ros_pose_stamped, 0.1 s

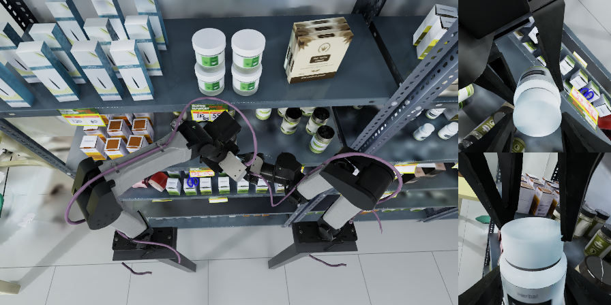R 218 -9 134, 39 91 -13, 89 -33 32, 45. L 212 14 179, 22 -34 -92, -63 67 -39, 38. Camera -158 25 905, 48 -2 -88, -4 -100 0
right_pose: {position: {x: 0.2185, y: -0.0092, z: 0.1343}, orientation: {x: -0.551, y: -0.513, z: -0.602, w: 0.268}}
right_gripper: {position: 0.0453}
left_pose: {position: {x: 0.2116, y: 0.0138, z: 0.1786}, orientation: {x: -0.355, y: 0.913, z: -0.199, w: 0.041}}
left_gripper: {position: 0.0380}

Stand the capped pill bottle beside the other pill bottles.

right_pose: {position: {x: 0.2109, y: -0.0066, z: 0.1320}, orientation: {x: -0.552, y: -0.516, z: -0.585, w: 0.295}}
right_gripper: {position: 0.0316}
left_pose: {position: {x: 0.2108, y: 0.0145, z: 0.1786}, orientation: {x: -0.377, y: 0.904, z: -0.200, w: 0.036}}
left_gripper: {position: 0.0242}
